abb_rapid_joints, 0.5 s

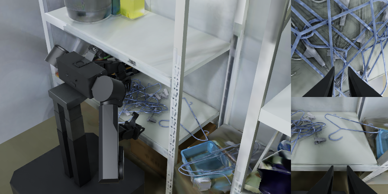R joints 40 35 34 -134 -7 -46 14, 194 -213 112, 91 2 -41, 2 -100 0, 23. L joints 40 -36 -58 104 68 41 -73, 412 139 87, 12 -32 -94, -21 -93 29, 23. Camera -833 -1286 1410, 57 57 -59, 71 -70 0
T_ROB_R: MoveAbsJ [40.1,34.9,34.3,-134.3,-7.2,-46.3,14.3], vmax, fine, tool0;
T_ROB_R: g_MoveTo 22.9;
T_ROB_L: MoveAbsJ [39.5,-36.3,-57.6,104.3,68.5,40.9,-72.8], vmax, fine, tool0;
T_ROB_L: g_MoveTo 23.2;

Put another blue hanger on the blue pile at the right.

T_ROB_R: g_MoveTo 24.1;
T_ROB_L: MoveAbsJ [39.0,-38.6,-58.9,103.9,72.5,39.9,-69.3], vmax, fine, tool0;
T_ROB_L: g_MoveTo 23.5;
